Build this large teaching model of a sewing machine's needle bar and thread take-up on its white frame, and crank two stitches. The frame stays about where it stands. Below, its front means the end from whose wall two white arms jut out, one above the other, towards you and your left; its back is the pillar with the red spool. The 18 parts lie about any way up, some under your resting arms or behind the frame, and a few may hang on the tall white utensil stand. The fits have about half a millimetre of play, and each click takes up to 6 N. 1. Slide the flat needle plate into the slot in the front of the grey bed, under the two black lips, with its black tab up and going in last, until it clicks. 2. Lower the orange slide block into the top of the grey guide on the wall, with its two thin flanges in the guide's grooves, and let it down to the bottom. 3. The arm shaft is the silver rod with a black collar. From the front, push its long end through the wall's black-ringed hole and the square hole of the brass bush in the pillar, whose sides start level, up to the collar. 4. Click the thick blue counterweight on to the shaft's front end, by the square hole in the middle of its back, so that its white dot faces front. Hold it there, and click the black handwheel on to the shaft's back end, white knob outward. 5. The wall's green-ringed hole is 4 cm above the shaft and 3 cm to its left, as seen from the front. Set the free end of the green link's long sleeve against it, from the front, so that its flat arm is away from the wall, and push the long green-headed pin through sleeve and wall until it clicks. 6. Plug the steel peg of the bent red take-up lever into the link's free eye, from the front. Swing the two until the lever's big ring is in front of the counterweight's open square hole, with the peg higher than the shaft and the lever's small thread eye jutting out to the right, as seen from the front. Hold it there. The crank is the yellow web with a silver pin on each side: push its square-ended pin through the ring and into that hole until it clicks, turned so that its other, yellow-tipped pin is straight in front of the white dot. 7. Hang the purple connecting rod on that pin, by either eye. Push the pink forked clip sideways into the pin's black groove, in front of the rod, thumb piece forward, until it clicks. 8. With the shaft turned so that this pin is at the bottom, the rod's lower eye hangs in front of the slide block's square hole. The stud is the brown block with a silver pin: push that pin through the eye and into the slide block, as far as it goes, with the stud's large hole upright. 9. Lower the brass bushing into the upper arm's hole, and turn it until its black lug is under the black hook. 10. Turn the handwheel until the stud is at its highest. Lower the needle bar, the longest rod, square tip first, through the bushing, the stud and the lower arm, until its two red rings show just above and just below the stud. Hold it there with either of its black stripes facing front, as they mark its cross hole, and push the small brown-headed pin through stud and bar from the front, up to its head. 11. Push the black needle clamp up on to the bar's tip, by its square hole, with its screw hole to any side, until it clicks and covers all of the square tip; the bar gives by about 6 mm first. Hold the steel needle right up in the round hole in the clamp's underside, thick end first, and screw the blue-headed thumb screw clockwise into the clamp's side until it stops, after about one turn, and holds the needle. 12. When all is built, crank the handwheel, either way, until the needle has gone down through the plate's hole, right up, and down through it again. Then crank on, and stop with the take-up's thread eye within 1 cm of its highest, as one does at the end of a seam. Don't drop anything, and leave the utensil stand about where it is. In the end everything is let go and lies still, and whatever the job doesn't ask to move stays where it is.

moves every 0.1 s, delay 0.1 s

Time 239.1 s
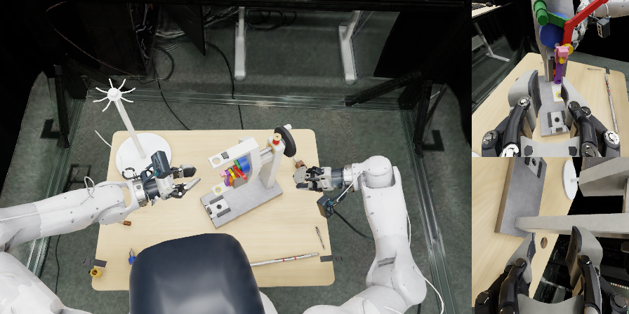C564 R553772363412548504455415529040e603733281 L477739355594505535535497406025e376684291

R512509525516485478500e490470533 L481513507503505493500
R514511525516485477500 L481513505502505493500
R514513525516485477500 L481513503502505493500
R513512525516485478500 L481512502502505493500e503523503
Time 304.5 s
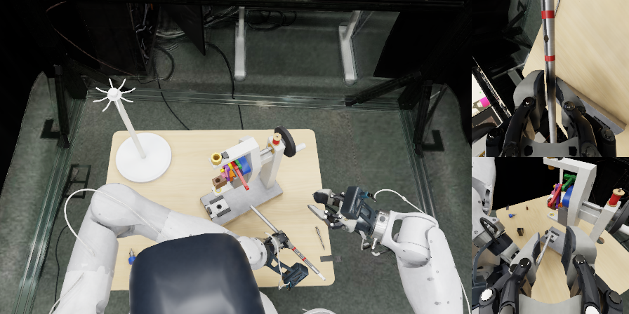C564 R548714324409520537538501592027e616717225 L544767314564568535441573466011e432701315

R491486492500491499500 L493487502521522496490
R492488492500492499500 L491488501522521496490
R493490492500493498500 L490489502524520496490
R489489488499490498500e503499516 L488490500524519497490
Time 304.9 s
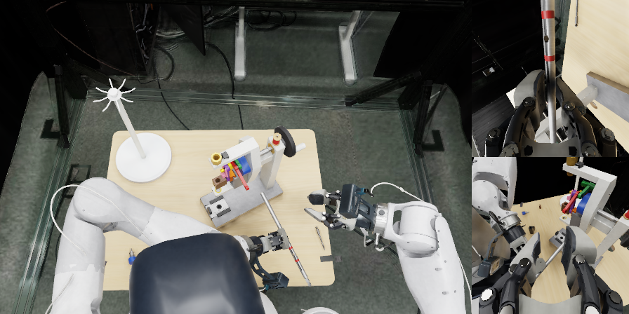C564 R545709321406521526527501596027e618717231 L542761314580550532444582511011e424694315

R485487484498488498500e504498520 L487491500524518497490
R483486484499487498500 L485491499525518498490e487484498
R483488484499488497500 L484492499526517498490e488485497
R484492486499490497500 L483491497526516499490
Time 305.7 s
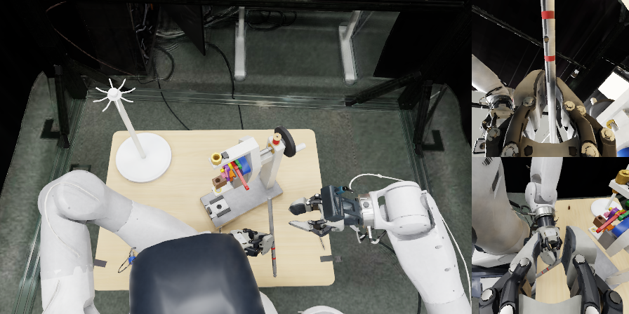C564 R532703310404527497498505600027e620712243 L530752310595526515474544586011e418677313

R485501494500495499500 L477486494528514504490e498465490
R485503496 L478482495527513505490
R485504498 L479479494526513506490
R491503498 L488485499515508504490e509466486
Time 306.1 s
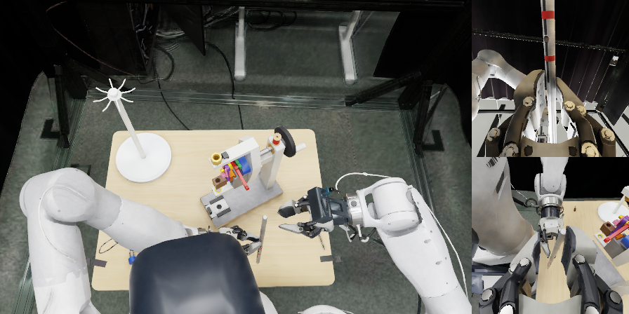C564 R526704309404527493494505600027e621710246 L521746306596527505492507599011e418665309

R497501498 L495494503505502501490e509483493
hold
hold
hold
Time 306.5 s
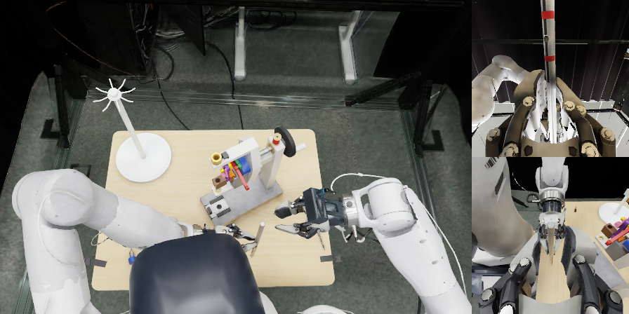C564 R525704309404527493494505600027e621710247 L520745306596528505494503600011e420659306

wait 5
R497503499500503501500
R493505499500505502500
R490506498499505503500
R490507498499504503500
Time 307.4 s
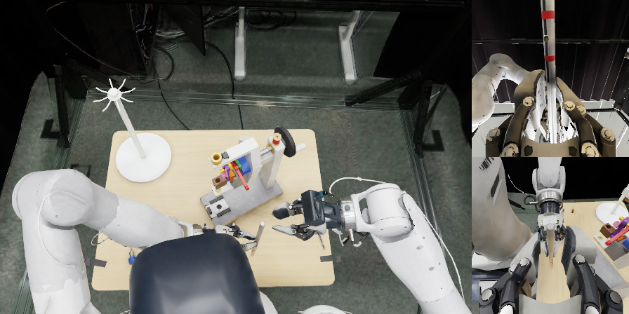C564 R523705309403526498499505600027e620712245 L520744307596528505494503600011e420659306

R491506497499504502500
R493504498
R494503498
R494503500
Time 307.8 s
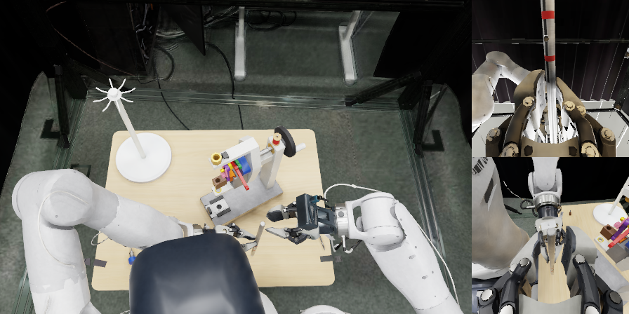C564 R520707308403523502503505600027e620715242 L520744307596528505494503600011e420659306

R493503500
R493503500
R494502499
R497502499
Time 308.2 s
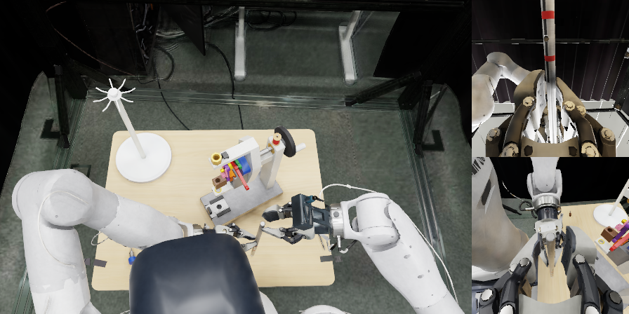C564 R518708308403523502503505600027e620714243 L520744307596528505494503600011e420659306

hold
R500501500500500500473
R500501500500500500473
R500501500500500501485
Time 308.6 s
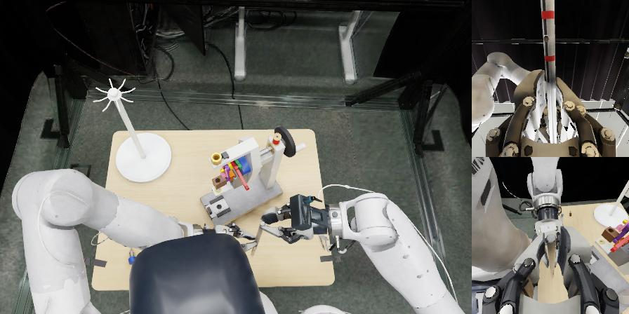C564 R517708308403523502503505600011e620714243 L520744307596528505494503600011e420659306

R500500500500500500490
R500500500500500500490
R500500500500500500490
hold
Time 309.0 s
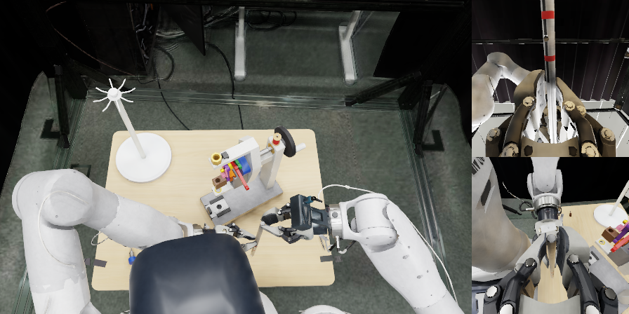C564 R517708308403523502503505600012e620714243 L520744307596528505494503600011e420659306

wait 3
L501500500500500500514
L500500500500500500510
L500500500500500500508
hold
hold
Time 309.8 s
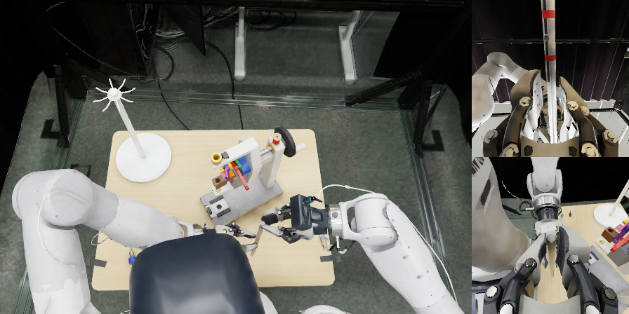C564 R517708308403523502503505600012e620714243 L520744307596528505494503600020e420658306

hold
L493498499
L486496499
L484496499e507483491
L491498500e518483492
L492501499
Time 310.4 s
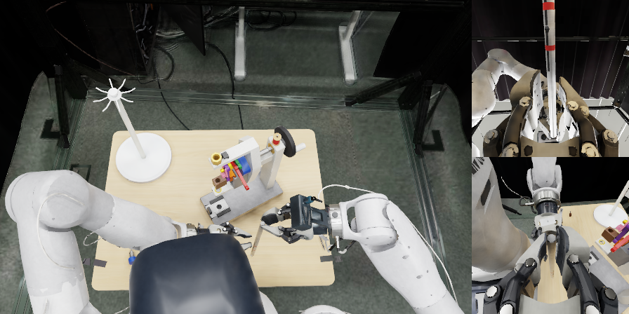C564 R517708308403523502503505600012e620714243 L516742306596527505494503600020e420655304

L492500499
L492499499e515488493
L493499500e521487492
L492501499
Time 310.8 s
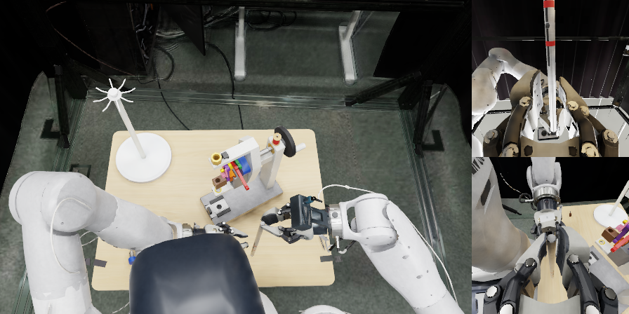C564 R517708308403523502503505600012e620714243 L514742306596527505494503600020e425651302

L493500500
L493499500e515492494
L495499500e521491493
L497502500
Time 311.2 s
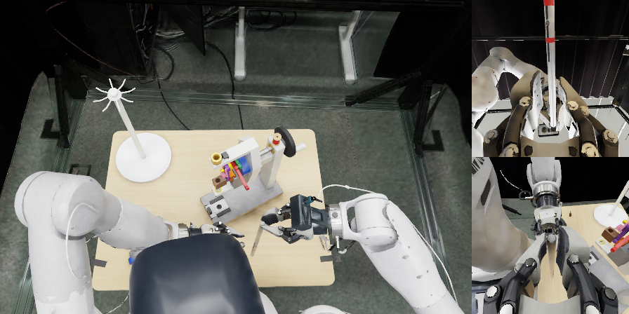C564 R517708308403523502503505600012e620714243 L511741306596527505494503600020e430648300

L499502500
hold
hold
L493505503498496500500
L488509505496494500500
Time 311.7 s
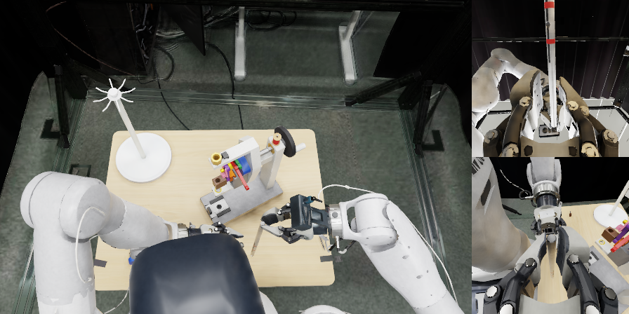C564 R517708308403523502503505600012e620714243 L511741306596528505494503600020e432648300

L476518509490489499500e497513510
L467524515486484498500e491520514
L458532517481480499506
L455533519479477499506
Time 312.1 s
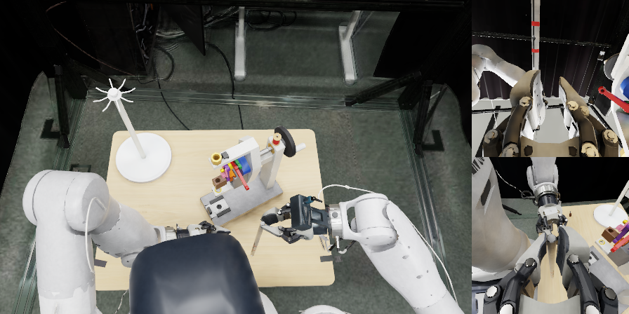C564 R517708308403523502503505600012e620714243 L499750313594528521473521594022e427654304

L454533519478475500506
L456531517478475501500
L458528515479475502500e469509499
L459526514479475502500e471505496
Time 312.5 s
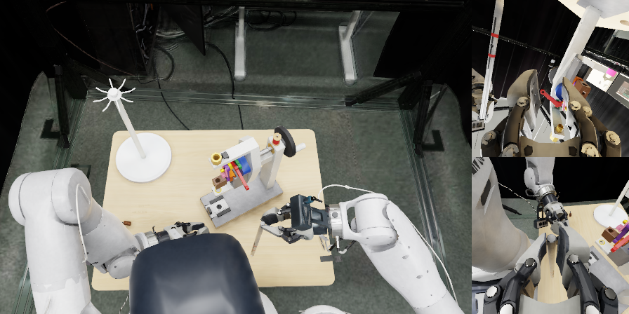C564 R517708308403523502503505600012e620714243 L481762321581539543442545568027e417660306

L460523513480475503500
L461522511481475504500
L463519511482475504500
L464518510482475504500
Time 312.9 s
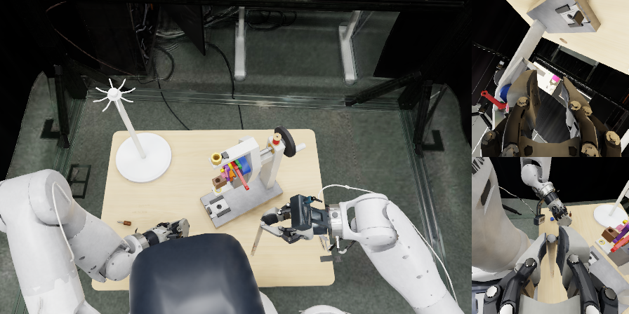C564 R517708308403523502503505600012e620714243 L466770327562556555422554532027e409660304

L466516510483475504500
L468515510484475505500
L469515509484474505500e486496491
L470513510485474505500e485499493
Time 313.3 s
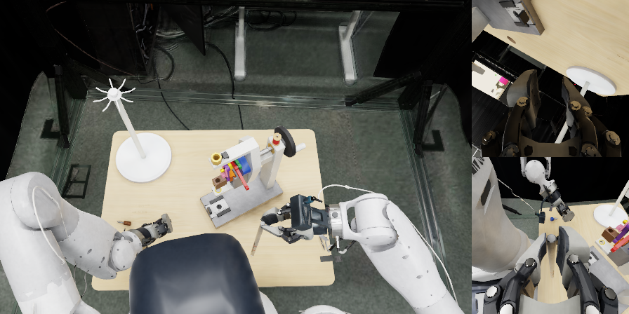C564 R517708308403523502503505600012e620714243 L449780331530577556415548480027e405657301

L471513510486474504500
L472513510486474504500
L472514509486474505500
L473515509486473505500
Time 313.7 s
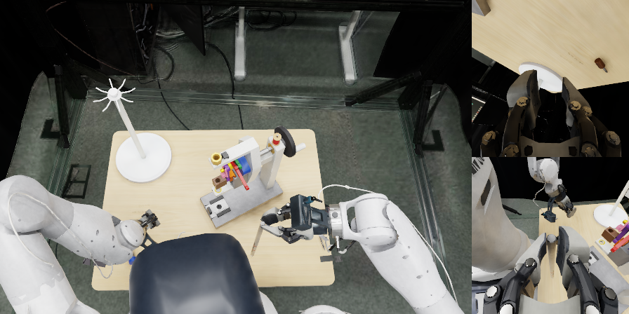C564 R517708308403523502503505600012e620714243 L435786334502590544428532439027e401658300

L474515508487473505500
L474515508487473505500e496518508
L475517507488472505500e496522509
L477518507488471504500
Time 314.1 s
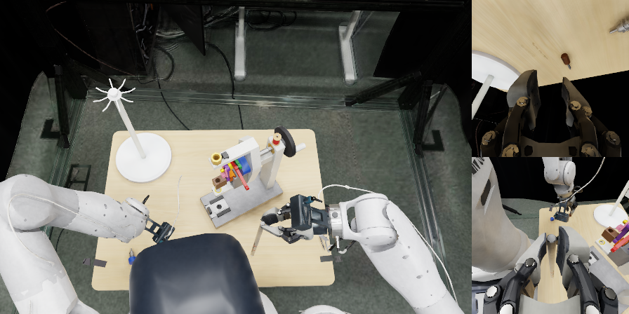C564 R517708308403523502503505600012e620714243 L424791336483595525453514413027e401662303

L483522505490477503500
L486524506493483502500
L493516501495491501500
L498506501499497501500
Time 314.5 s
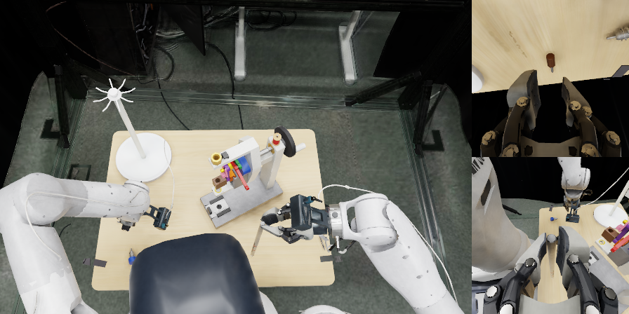C564 R517708308403523502503505600012e620714243 L417799338474596505481500402027e402671307

hold
hold
L501501499
L501501499
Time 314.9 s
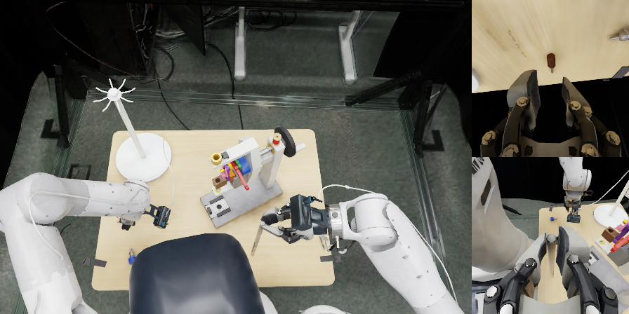C564 R517708308403523502503505600012e620714243 L417800338473596505482500402027e403673308

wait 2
L500505499
L499509500499499499500
L497515501499497499500
L496517502500497500500
L498513500
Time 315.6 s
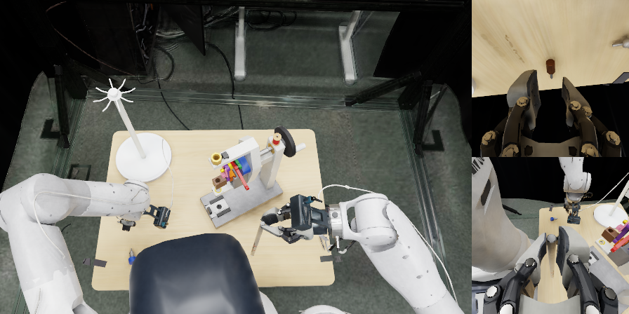C564 R517708308403523502503505600012e620714243 L416805338474596503485500401027e403676308

L498510500
L497510501
L497510501
L497506500
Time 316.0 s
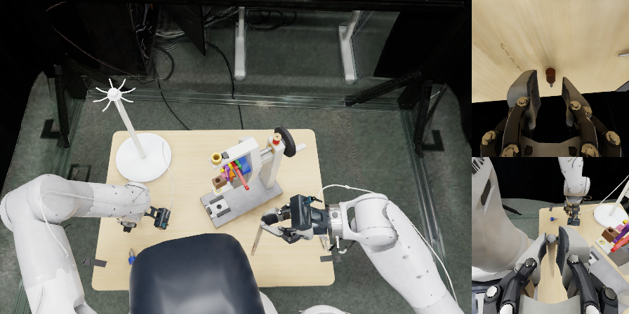C564 R517708308403523502503505600012e620714243 L416809338474597503485500401027e404679309

L497504500
L497505501
L497506500
L497506500
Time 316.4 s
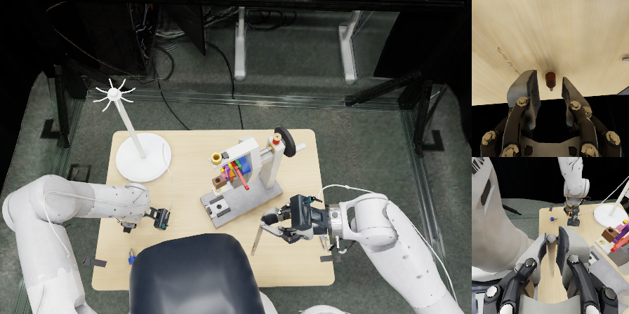C564 R517708308403523502503505600012e620714243 L415811339474597503486500401027e404680310

L497506500e496508500
L497504501e496506499
L499502500
hold
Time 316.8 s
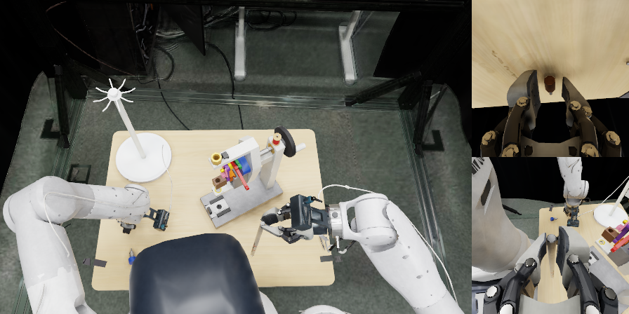C564 R517708308403523502503505600012e620714243 L414812338474596503485499401027e403682310

L500500500500499500473
L500500501500499500473
L500500501500500500484
L499500500500500500488
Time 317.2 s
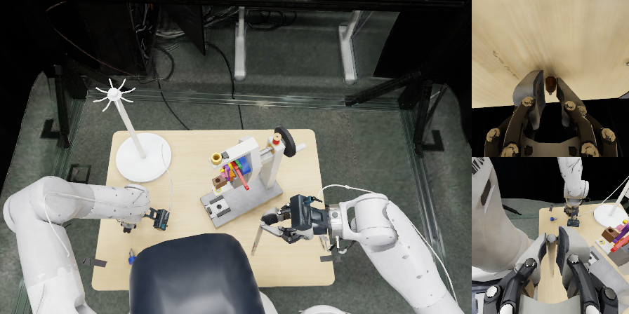C564 R517708308403523502503505600012e620714243 L414812339474596503486499401013e403682310

L500500500500500500488
L500500500500500500488
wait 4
R504496498504500501490 L500497500
R508491496508501502490 L500493500
R517477493516502503490 L500487501
R524467490521502505490 L500483502
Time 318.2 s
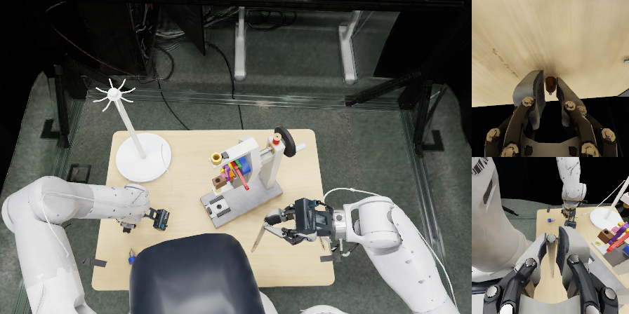C564 R521705306402521505504494600012e619718240 L414810338474596503486499401013e402680309

R527458497520502505490 L501480503501500496490
R527455504517502504490 L501478504501499493490
R526451514514503502490 L503476507501499488490
R523448519512502502490 L506475510501499484490
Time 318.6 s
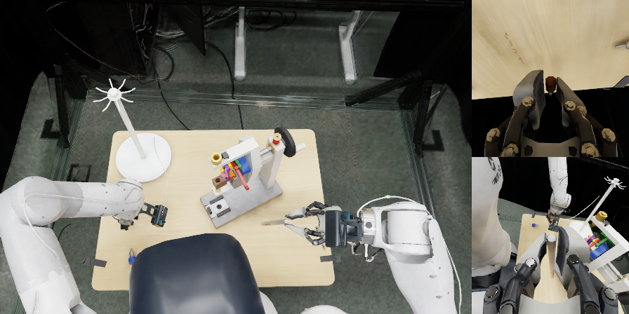C564 R531687307401513511507472596012e618722241 L416802339484599503486501401013e396675305

R518453522509502500490 L508474512501497481490e466492475
R514458523506502500490 L510475514501497480490e467498475
R510466520504501499490 L512476516502497480490
R508471518 L513477516502497480490
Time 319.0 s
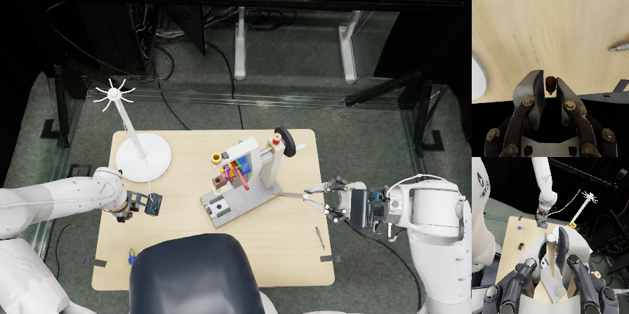C564 R537672315402512514508464593012e619716252 L421793343512599503490504401013e384673296

R506474516 L513478515502497480490
R505474517501501499490 L512480514502497480490
R504469522501502498490 L513481513501498480490
R503462527501501497490e479496566 L512483511501498480490
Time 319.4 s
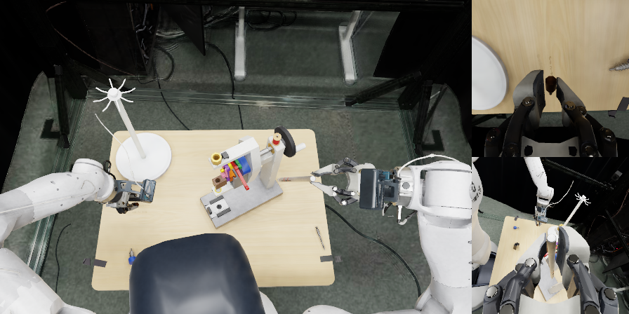C564 R540664322402514515509464593012e617710264 L427784348541591504494507400013e378675291

R497453531500500497490e471482574 L512483511501497480490
R494448533499499497490 L512484509500497480490
R491454531497499497490 L513485509501498480490
R488460530496500498490 L513485508501498480490
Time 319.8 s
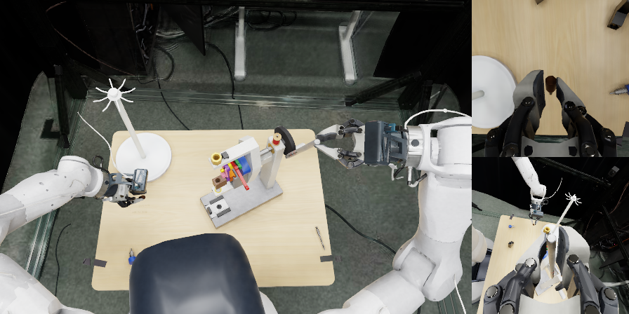C564 R538649334403519514507466594012e609703284 L433778352563577506499508400013e375679289

R484467530495501496490 L512485506500497480490
R481470529493501496490 L512486506500497480490
R475473528492502496490 L512486505501498480490
R471476527492502496490 L513487504501498481490
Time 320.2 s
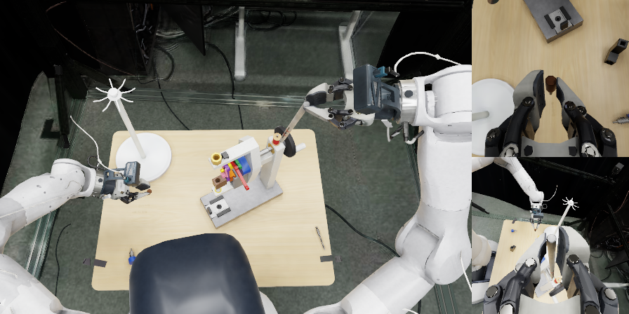C564 R531636345403523511505475597012e601681289 L439771354583555509505508400013e374685289

R460480523491500496490e462449505 L514486503501498481490
R455484522490502496490e456456506 L514485503500498480490
R450491514490502497490 L514485502500498480490
R448495507491501499490 L514486501500498480490
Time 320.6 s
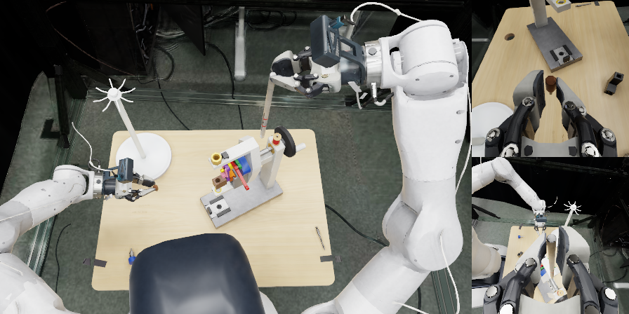C564 R514628353404528507504488599012e587663292 L445764355595529511510507401013e374692291

R453499499493499501490 L514485500500498480490e503524501
R458502495494499501490 L514485500500498480490e503525500
R465504494495499501490 L515483500501498480490
R467503492496498501490e493504507 L515483500501498481490
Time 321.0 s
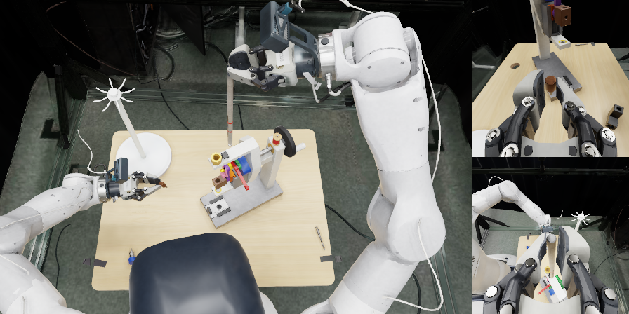C564 R495627353404526504503498600012e579660295 L450757355599500514514503401013e376701292

R482510495e502509506 L513483500500498483490
R493515496 L512485501500498486490
R501511499 L507492501500499492490e501513497
R500505500 L503498500e499508496
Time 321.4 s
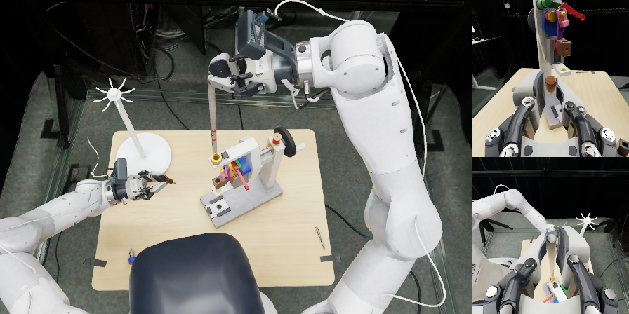C564 R489631352403525502502501600012e580662297 L455750355596478516517500401013e378706293

hold
hold
hold
R501503500
R501506500
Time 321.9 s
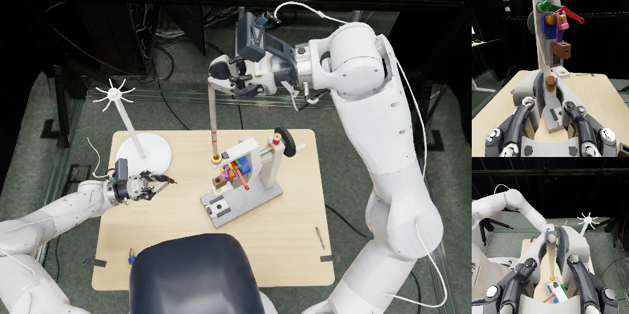C564 R489632352403525502502501600012e580663297 L456750355596477516517500401012e378708292

R501505500
R500502500
hold
hold
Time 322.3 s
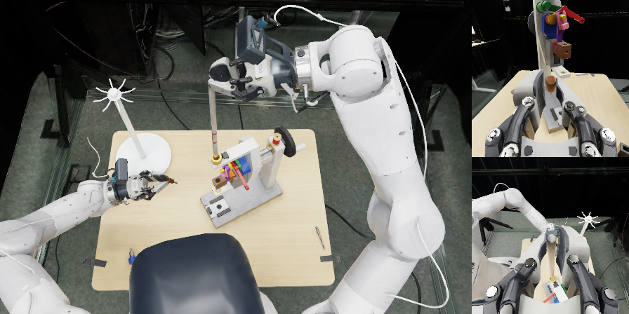C564 R489633352403526502502501600012e581663297 L456750355596477516517500401012e378708292

R501503500
R502505500
R502507501
R501508500
R500507500
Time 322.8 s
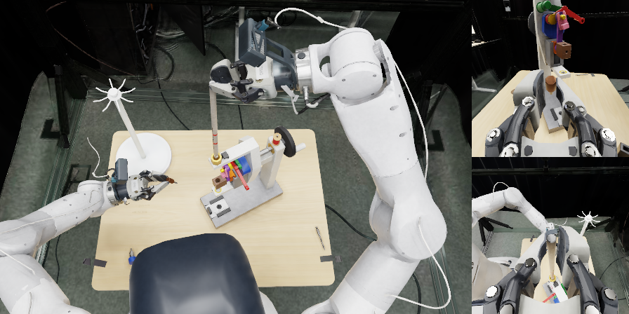C564 R489635352403525502502501600012e583664296 L456750355596477517517500401012e378708292

R500506500
R500506500
R501506500
R500505500
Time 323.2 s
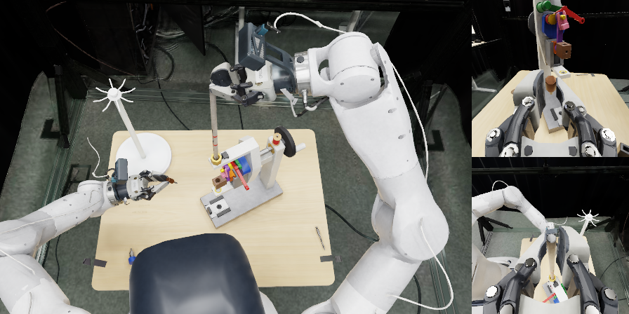C564 R489637352403525502502501600012e584665296 L456750355596477517517500401012e378708292

hold
hold
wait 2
R501502500
R501505500
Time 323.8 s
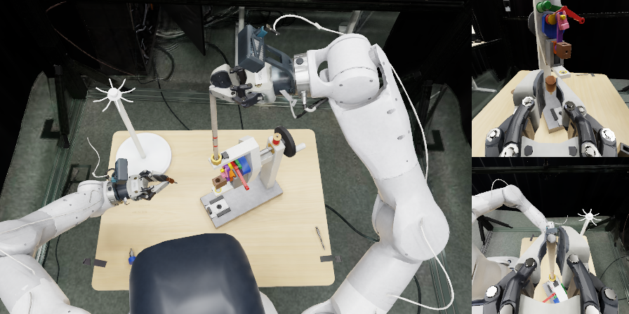C564 R489638352403525502502501600012e585666296 L456750355596477517517500401012e378708292

R500508500
R500511500
R500512499
R500512499500501499490
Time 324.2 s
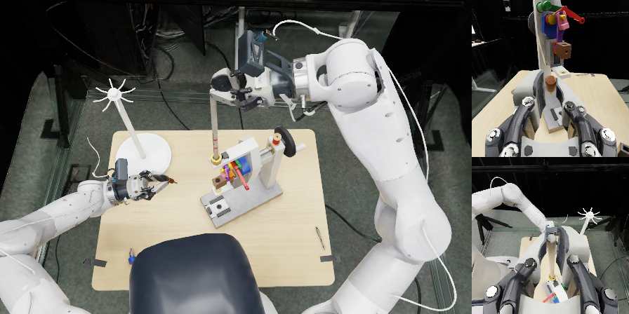C564 R489641352403525502502501600012e586668296 L456750355596477517517500401012e378708292

R500519499e509516503
R500526500e511521504
R500529499
R500528498
